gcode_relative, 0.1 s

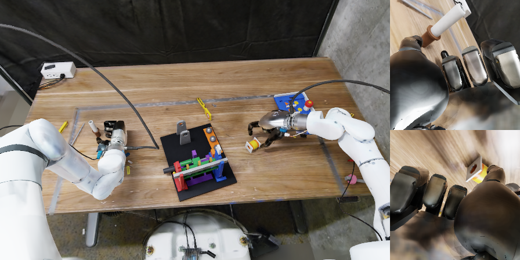R 513 -259 49, -11 23 -97, -90 -43 0, 55, tips -24 -134 241, -23 -201 242, 3 -143 142, 23 -147 143, 40 -148 124. L 614 358 31, 50 82 -27, 86 -52 0, 41, tips -46 142 233, -46 192 233, -19 151 138, 1 153 133, 18 163 120. Camera 34 36 875, 55 -5 -83, -10 -100 0

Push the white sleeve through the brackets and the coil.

T1 G91 G1 X0.0 Y0.7 Z-4.1 A0.0 B0.0 C0.0 S53.7
T2 G91 G1 X2.5 Y0.9 Z-0.9 A0.2 B0.1 C-0.5 S42.1
